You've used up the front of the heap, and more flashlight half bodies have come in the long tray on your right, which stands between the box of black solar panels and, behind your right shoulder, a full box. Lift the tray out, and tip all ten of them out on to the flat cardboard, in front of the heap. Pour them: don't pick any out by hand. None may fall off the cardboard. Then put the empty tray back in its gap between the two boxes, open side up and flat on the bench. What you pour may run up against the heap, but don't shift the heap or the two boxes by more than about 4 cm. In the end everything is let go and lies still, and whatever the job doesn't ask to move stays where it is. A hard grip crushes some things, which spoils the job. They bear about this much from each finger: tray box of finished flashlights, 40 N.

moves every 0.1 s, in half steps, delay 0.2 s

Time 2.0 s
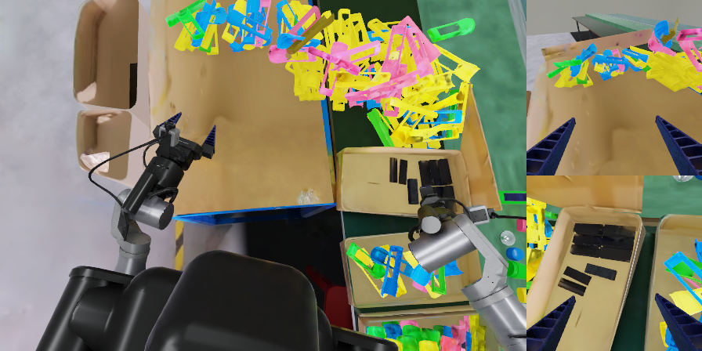C579 R622706264547584526523517404104e610619188 L458692330535525590593501463104e415688205

R480496454480512504500e501494513
R485494465486508502500e500496511
R494494481491504500500e500498504
R496500491e501500502
hold
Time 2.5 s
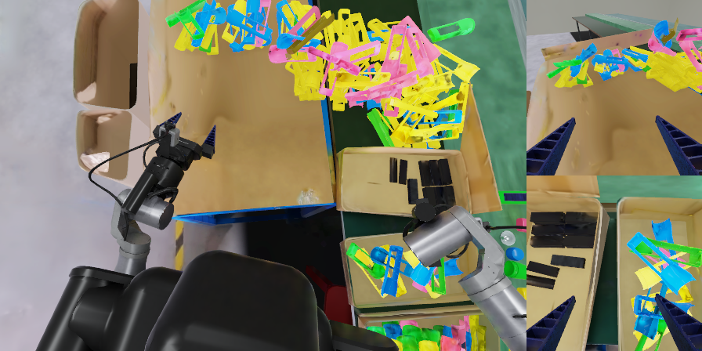C579 R617706252545589506510501401104e610618192 L458692330535525590593501463104e415688205

hold
hold
hold
R499512498502500504460
R499524498501500506460
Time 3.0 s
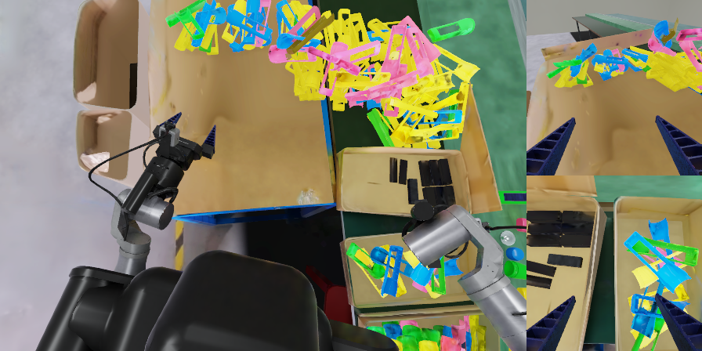C579 R616706251545589504510500401104e610618193 L458692330535525590593501463104e415688205

R502528495498502505460
R500530496499502507460 Le470492507
R498530496501500506470 Le465490509
R500522496500500504486
R499522494498500505500
